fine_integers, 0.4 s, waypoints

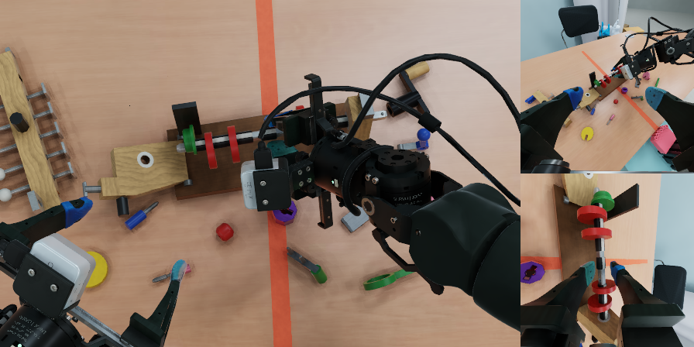R 347 -10 68, 55 54 -64, 73 7 68, 21. L 203 128 218, 75 -57 -34, -60 -80 3, 92. Camera 40 25 918, 30 -2 -95, -6 -100 0
34658,-1023,6838,16228,21891,12623,2112,20342,12799,21772,21846,-7050,15259,9240

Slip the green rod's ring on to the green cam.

31654,-4441,8489,16412,22515,11910,2119,20342,12799,21771,21846,-7050,15258,9240
